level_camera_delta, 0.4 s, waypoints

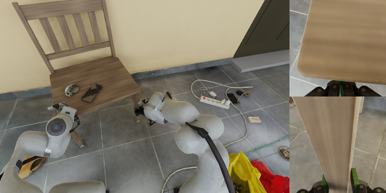R -45 956 718, -61 49 62, 72 2 69, 37. L -458 772 469, -35 76 55, 82 -3 57, 2. Camera 1146, 2 75 66, 100 -2 0

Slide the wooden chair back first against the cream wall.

R500500500500500499463 L506496499501500500501
